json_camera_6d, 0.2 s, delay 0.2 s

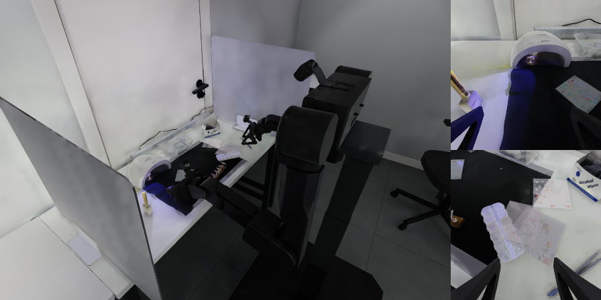R 98 -55 1274, -73 47 49, 13 -61 78, 60. L -187 133 972, -76 -1 65, 58 -45 68, 99. Camera 760, 0 -83 -56
{"right": {"position": [0.098, -0.055, 1.274], "rotation": [-0.667, -0.637, -0.387, 0.128, -0.610, 0.782], "gripper": 0.060}, "left": {"position": [-0.187, 0.133, 0.972], "rotation": [-0.286, -0.892, -0.350, 0.581, -0.452, 0.677], "gripper": 0.099}}

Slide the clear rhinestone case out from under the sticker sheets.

{"right": {"position": [0.102, -0.052, 1.279], "rotation": [-0.786, -0.426, -0.448, -0.120, -0.606, 0.786], "gripper": 0.061}, "left": {"position": [-0.187, 0.133, 0.972], "rotation": [-0.286, -0.892, -0.350, 0.581, -0.452, 0.677], "gripper": 0.099}}
